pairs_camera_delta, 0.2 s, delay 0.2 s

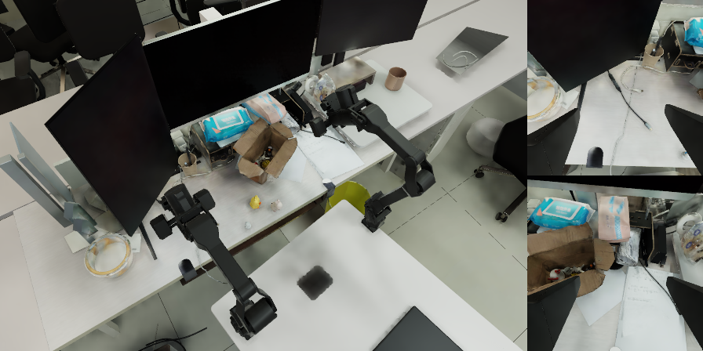R 209 -211 1271, -48 -12 87, 78 -52 35, 86. L -263 103 1064, -45 -12 89, 80 -50 33, 85. Camera 1230, 0 -57 -82

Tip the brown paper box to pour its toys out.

R: position x=-48 y=-7 z=+51 rotation rx=-0.4 ry=-0.7 rz=-4.0
